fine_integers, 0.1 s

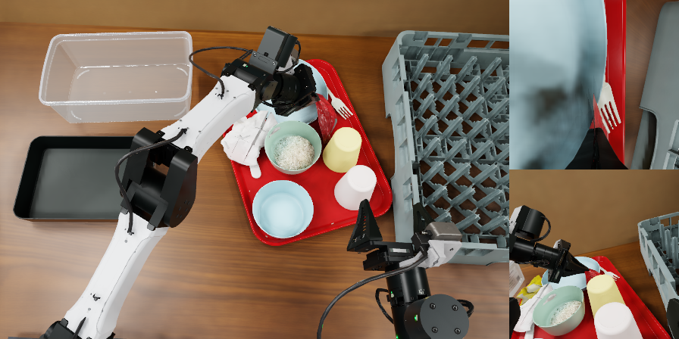R 243 -234 200, 99 10 -3, 8 -95 -30, 95. L 544 -133 56, 30 -67 -68, 16 -67 73, 1. Camera 27 -31 817, 40 2 -91, 5 -100 0
24277,-23417,20014,-20597,2142,-19768,9511,54392,-13253,5624,23118,3391,2723,126

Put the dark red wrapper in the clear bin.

24276,-23417,20036,-20589,2141,-19774,9510,55560,-12831,9031,22537,3067,3414,0
